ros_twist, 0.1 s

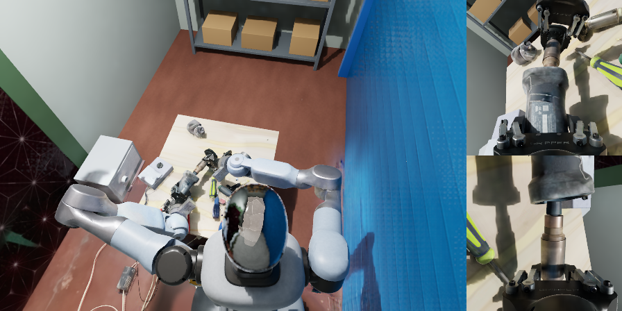R 570 219 89, 47 59 -66, 38 53 75, 35. L 426 308 97, 85 10 -51, -31 -68 -66, 63. Camera -171 25 1275, 55 4 -83, 3 -100 -2

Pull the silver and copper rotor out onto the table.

right_twist: {linear: {x: 0.038, y: -0.029, z: 0.018}, angular: {x: -0.10, y: -0.21, z: -0.04}}
right_gripper: {position: 0.000}
left_twist: {linear: {x: 0.000, y: 0.000, z: 0.000}, angular: {x: 0.00, y: 0.00, z: 0.00}}
left_gripper: {position: 0.023}
